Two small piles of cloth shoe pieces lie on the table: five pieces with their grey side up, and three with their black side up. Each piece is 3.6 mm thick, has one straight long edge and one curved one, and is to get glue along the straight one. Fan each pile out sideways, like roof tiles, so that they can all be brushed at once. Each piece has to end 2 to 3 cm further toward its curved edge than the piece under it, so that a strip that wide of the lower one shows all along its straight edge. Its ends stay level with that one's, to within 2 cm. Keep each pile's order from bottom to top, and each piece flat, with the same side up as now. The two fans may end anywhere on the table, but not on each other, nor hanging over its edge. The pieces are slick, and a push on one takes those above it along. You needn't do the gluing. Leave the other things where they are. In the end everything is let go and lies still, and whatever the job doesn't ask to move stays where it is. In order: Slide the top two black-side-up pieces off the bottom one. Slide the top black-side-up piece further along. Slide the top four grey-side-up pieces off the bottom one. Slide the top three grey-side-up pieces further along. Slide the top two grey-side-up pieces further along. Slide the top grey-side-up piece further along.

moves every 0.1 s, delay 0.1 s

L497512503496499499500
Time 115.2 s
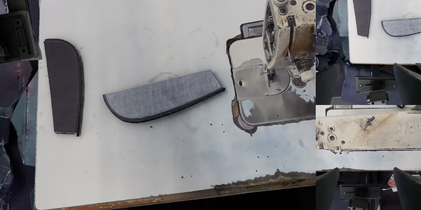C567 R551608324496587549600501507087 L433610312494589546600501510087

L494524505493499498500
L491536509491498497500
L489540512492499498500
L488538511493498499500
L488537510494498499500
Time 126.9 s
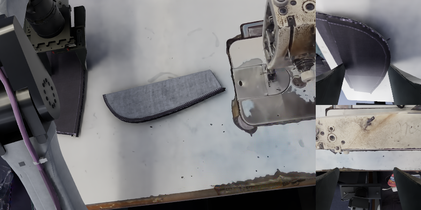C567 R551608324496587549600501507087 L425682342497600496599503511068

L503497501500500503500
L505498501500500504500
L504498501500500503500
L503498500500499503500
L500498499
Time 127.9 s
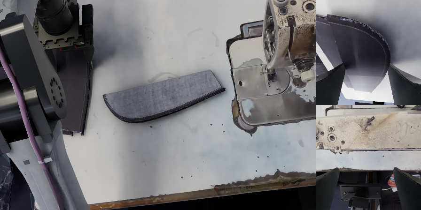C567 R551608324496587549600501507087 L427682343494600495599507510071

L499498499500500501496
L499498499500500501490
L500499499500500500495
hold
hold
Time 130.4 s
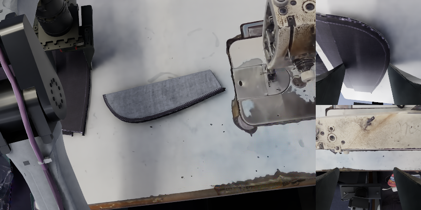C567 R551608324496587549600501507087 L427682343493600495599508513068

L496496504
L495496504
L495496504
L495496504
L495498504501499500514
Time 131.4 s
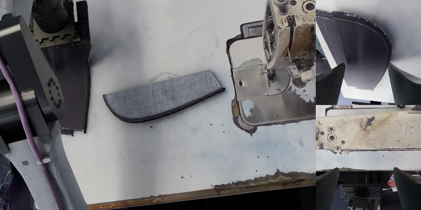C567 R551608324496587549600501507087 L426680344493600496599508515070

L501503500
hold
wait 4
L501501501
L503502501
L503501501
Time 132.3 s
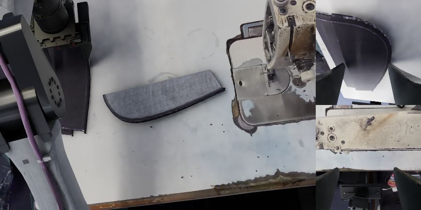C567 R551608324496587549600501507087 L426681344493600495599508515070

L503501501
L503501501
L503501501
L503501501
L503502501
L502501501
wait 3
L501499500
L501497500
L500497500500500501509
L500497500500500501508
L500497499500501501505
L500497500
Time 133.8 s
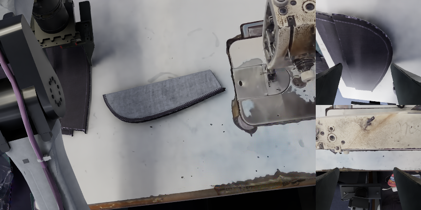C567 R551608324496587549600501507087 L426681344493600495598508516078

L500497500
L500497500
L500500500
L501502500
L501502500
L501502500
L501502500
L501502500
L501502500
L501502500
L501502499
L500502498
L500502497
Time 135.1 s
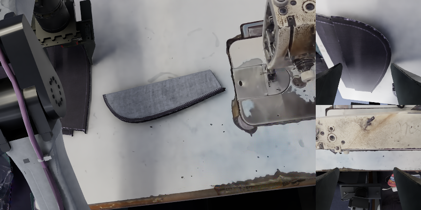C567 R551608324496587549600501507087 L426681345493600496598508516078

L500502497
L500501497
L499500498
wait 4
L500499500500500501500
L501498500500500502500
L501498501
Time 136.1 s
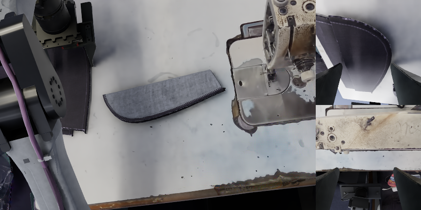C567 R551608324496587549600501507087 L426682344492600495598508515078

L501498501
L500497501
L500497501
L500498501
L500498501
L500498501
L500498501
L500498501
L500498501
L500498501
L500498501
L500498501
L500498501
L500498501
L500498501
L500498501
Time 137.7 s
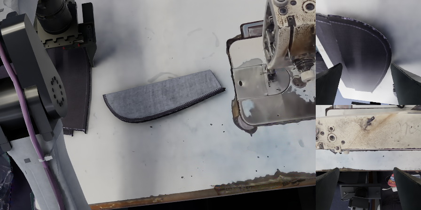C567 R551608324496587549600501507087 L426682344491599494598510515078

L500498501
L500498501
L500498501
L500498501
L500498501
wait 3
L500499501500500500484
L500498501500500500484
L500498501501500500490
L500498501501499500495
L500499501500500500495
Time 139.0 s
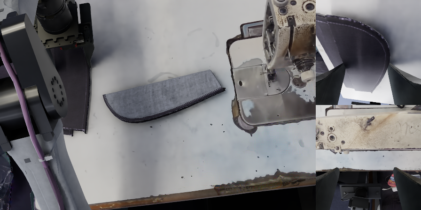C567 R551608324496587549600501507087 L426682344491599494598510515068

L500499501500500500495
L502498502501500500505
L504498502
L507498503
L509498503
L510499503500499501500
L509499503
L505499502
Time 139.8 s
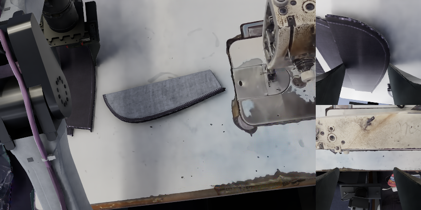C567 R551608324496587549600501507087 L430682345491599495598510515068

L504499502
L505499502
L504499502
L502500502
hold
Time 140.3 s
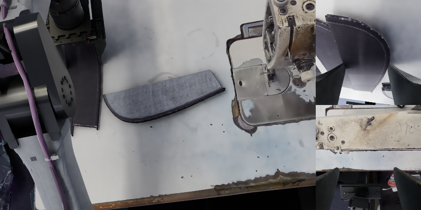C567 R551608324496587549600501507087 L432682345490599495598510515068

hold
hold
hold
hold
L499501500500499501514
L499501499499499501509
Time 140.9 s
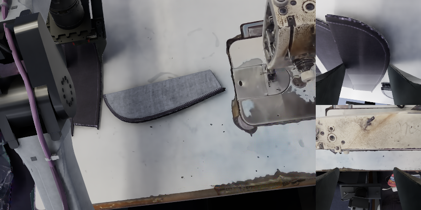C567 R551608324496587549600501507087 L432681345490599495598511516075

L499501499499499500505
hold
L500503500
L500503499
L500503499
L500503499
L500503499
L501503499
L501503499
L501503499
L500503499
L501503499
L501503499
L501503499
L500503499
L500503499
L501502499
L501502499
L501502499
L500502499
L500502499
hold
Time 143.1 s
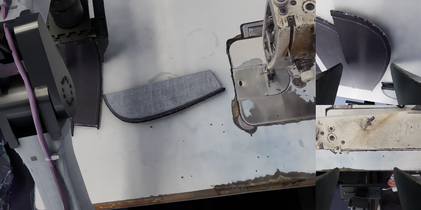C567 R551608324496587549600501507087 L432681345490599495598511516077

hold
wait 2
L500502500501501498500
L500504501501501495500
L501505500501501494500
L500505499500501494500
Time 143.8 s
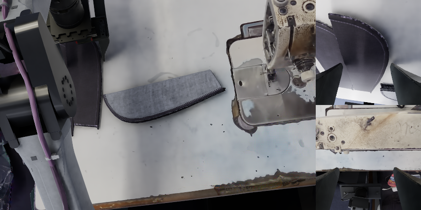C567 R551608324496587549600501507087 L433682346492600496598508517077

L498504499500501496500
L498503498
L498501498
L498501498
L497501498
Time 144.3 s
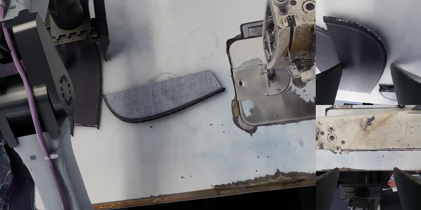C567 R551608324496587549600501507087 L433683346495600496598505517077

L498501498
L498500498
hold
hold
hold
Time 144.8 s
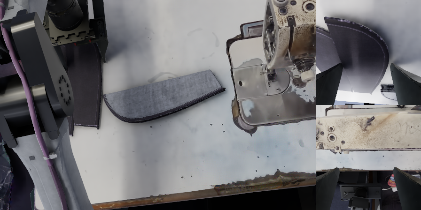C567 R551608324496587549600501507087 L433683346496600496599505516077

L500500500500500500484
L500500500500500500484
L500499500500500501491
L500499500500499501494
L500499500500499501494
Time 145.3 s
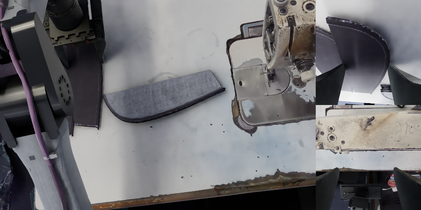C567 R551608324496587549600501507087 L433683346496600496599505516068

L500499500500500500494
L500492500500500500504
L500485500
L500486501
L499487506
L498488509504500501500
L498488509504500501500
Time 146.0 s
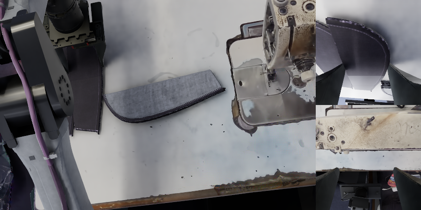C567 R551608324496587549600501507087 L433682343497600492599505516068

L498488509504500501500
L499490508503500501500
L499492505
L500495503
L500498501
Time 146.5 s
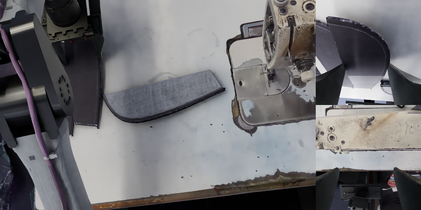C567 R551608324496587549600501507087 L433680346496600496599505516068

hold
hold
L499497499
L497495499501499500500
L491495497
L485496494
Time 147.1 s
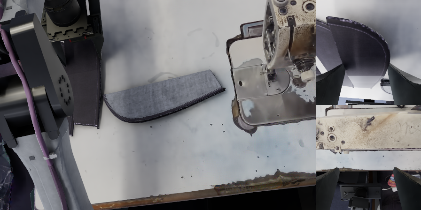C567 R551608324496587549600501507087 L432680346496600495599505516068

L481496491501498500500
L482497490
L489497491
L496502493500501501500
L499505495
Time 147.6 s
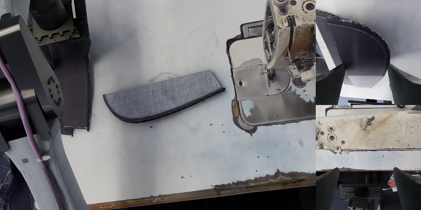C567 R551608324496587549600501507087 L426680345496600496598505519068

L500505495499501502500
L500506495
L500509495498501503500
L501508494498501503500
L500507494498501502500
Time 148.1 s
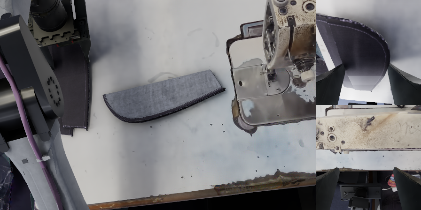C567 R551608324496587549600501507087 L426681345495600497598506519068

L501506493
L501505494
L501505493
L501505493498500501514
L501503495498500501507
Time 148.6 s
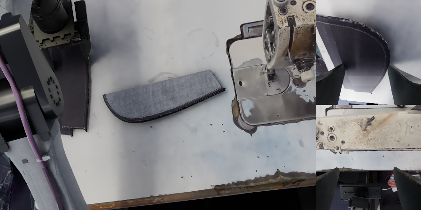C567 R551608324496587549600501507087 L426683344494600495598507519071

hold
hold
hold
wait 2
L501498500500500502500
L501496501500500503500
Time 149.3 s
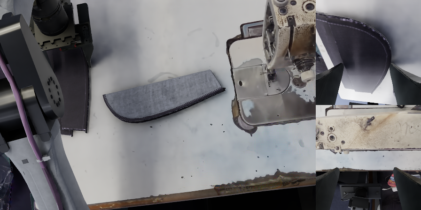C567 R551608324496587549600501507087 L426682343492600495598509518074

L500496501
L500496502
L499497501
L499497501
L499497501
L499497501
L499497501
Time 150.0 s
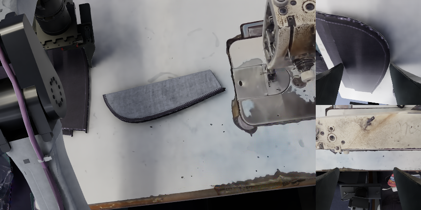C567 R551608324496587549600501507087 L426682343491599494598510518074

L499497501
L499497501
L499497502
L499497502
L499498502
L499498502
L499498502
L499498502
L499498502
L499498502
L500499502
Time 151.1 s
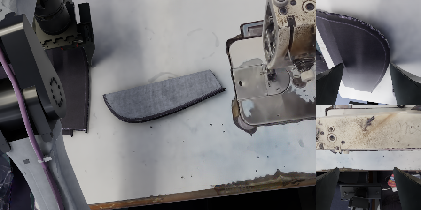C567 R551608324496587549600501507087 L426682344490599495598510519074

hold
hold
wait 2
L500500500500500500488
L500500500500500500488
L500500500500500500493
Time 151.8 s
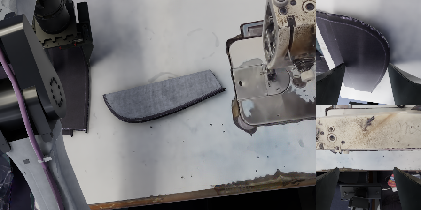C567 R551608324496587549600501507087 L426682344490599495598510519068

L500500500500500500495
L500500500500500500495
L500500500500500500495
L502501500500500500505
L505501501
L509500502
L512501502
L512501503
L512501502
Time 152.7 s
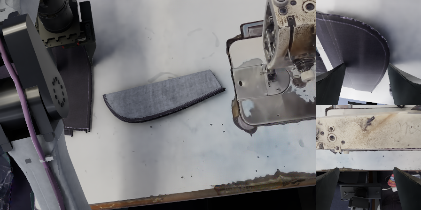C567 R551608324496587549600501507087 L428682344490599495598510518068

L508501501
L508501501499500500500
L509501501
L508501501
L506502500
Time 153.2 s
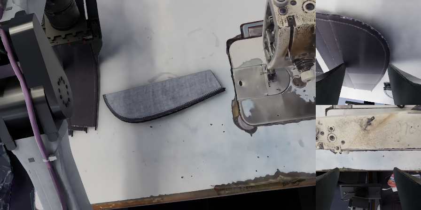C567 R551608324496587549600501507087 L431681345490599495598511518068

L503503499
L502503499
L501503499
L501503499
L501503499
L501503499499501500514
L501503500499501500509
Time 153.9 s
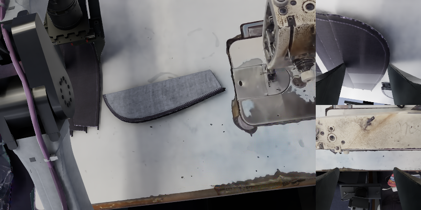C567 R551608324496587549600501507087 L432681345490599495598511518071

L501503499499501500505
L500502500
L500503499
L500503500
L500503499
L500503500
L500503499
L500503499
L500503499
L500502499
L500502499
L500502499
L500502499
L500502500
L500502499
L500502500
L500502499
L500502500
hold
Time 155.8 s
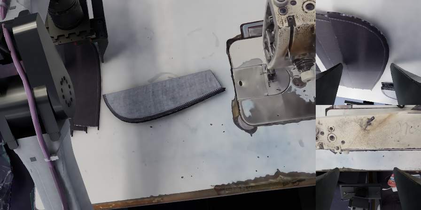C567 R551608324496587549600501507087 L432681345490599495598511518077

hold
hold
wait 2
L500491500501502500500
L500483500501506500500
L502476500500513500510
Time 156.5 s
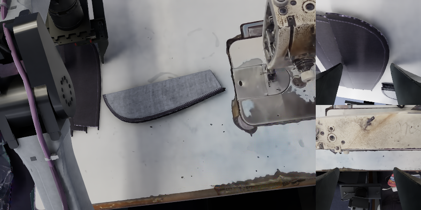C567 R551608324496587549600501507087 L432681344490599494598511516077

L503471501501519499510
L508470498502524498506
L511469494503526498500
L516468490503527497500
L520470484502527497500
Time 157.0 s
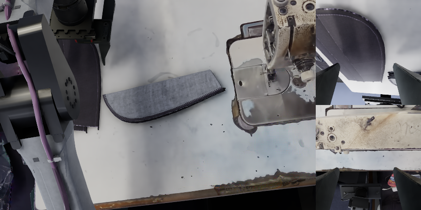C567 R551608324496587549600501507087 L435674343490599495598510485086

L522478480501527496500
L523485478500526496500
L523488480500526495500
L523489481501526495500
L524491482501527494500
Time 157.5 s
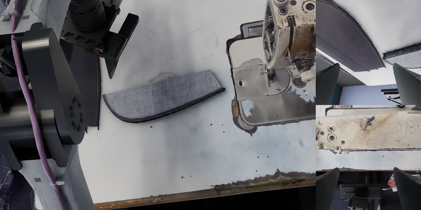C567 R551608324496587549600501507087 L442671336490599494589506456086

L524492481501527494500
L525494482501526494500
L525495481501526494500
L525497481500526494500
L525498481500526494500
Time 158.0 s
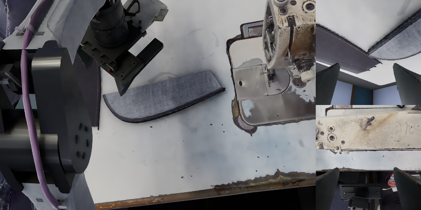C567 R551608324496587549600501507087 L451671329492600494569501428086

L524500483500526494500
L523501484500524494500
L517500487501518494500
L515500488501515494500
L513499489501513495500
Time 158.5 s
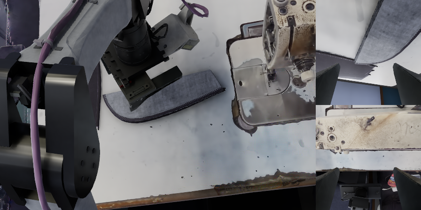C567 R551608324496587549600501507087 L458674324494600494545497411086

L513499490501512495500
L513499490501511495500
L511499490501509495500
L511499490501513495500
L511499491500517494500
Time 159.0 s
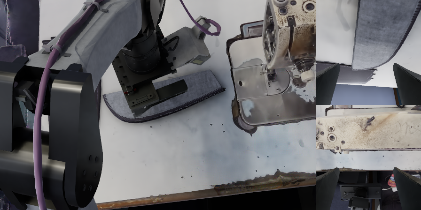C567 R551608324496587549600501507087 L460676322495600493533496406086

L510498492500516494500
L508497493501511495500
L506496494502506495500
L506495494502503495500
L505495494501501496500
